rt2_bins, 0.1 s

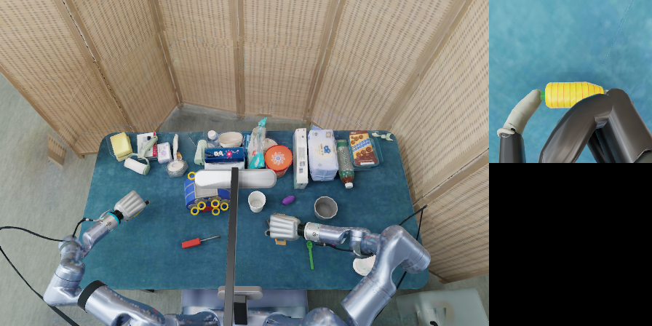R 328 -134 144, 8 0 -100, 3 100 0, 38, tips -10 90 122, -22 126 145, -32 79 99, -43 85 79, -59 88 69. L 422 436 59, 0 -1 -100, 76 -66 0, 63, tips 17 84 131, 32 141 145, 27 81 76, 46 85 70, 60 86 57. Camera 16 -24 1303, 45 2 -89, 3 -100 -1

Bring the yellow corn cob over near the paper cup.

0 128 128 128 128 128 128 164 128 128 128 128 128 128 128 128 128 128 128 128 128 128 128 122 116 128 125 129 128 216 128 128 128 128 128 128 128 128 128 128 128 128 128 128 128
